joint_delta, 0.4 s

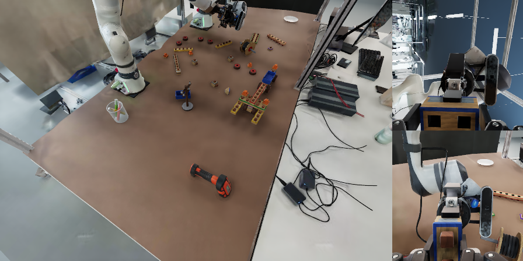R joints 59 10 4 -117 113 165 -125, 328 115 303, 15 86 -49, 99 -15 3, 32. L joints -7 27 -13 -141 -102 70 78, 332 126 294, -14 -87 48, 7 47 88, 70. Camera 821 -1087 765, -29 48 -83, 87 49 -2

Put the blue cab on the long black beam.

R499498500497502496494468 L500500500502500500500509
